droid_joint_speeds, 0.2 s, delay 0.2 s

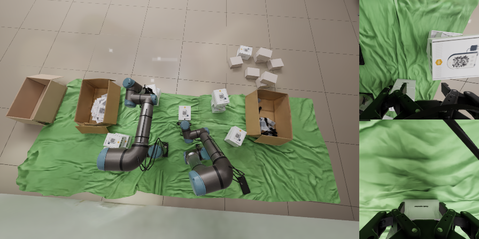R joints 106 -100 149 -151 -94 16, 292 -28 61, 22 0 -97, 2 100 0, 88. L joints 89 -92 103 -104 -112 82, 480 260 283, 4 -37 -93, 99 11 0, 88. Camera 73 9 1205, 23 1 -97, 2 -100 -1

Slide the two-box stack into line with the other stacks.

[-0.13, 0.41, -0.34, -0.08, 0.03, -0.13, 0.00, 0.35, 0.42, -0.52, 0.21, -0.04, 0.26, 0.00]
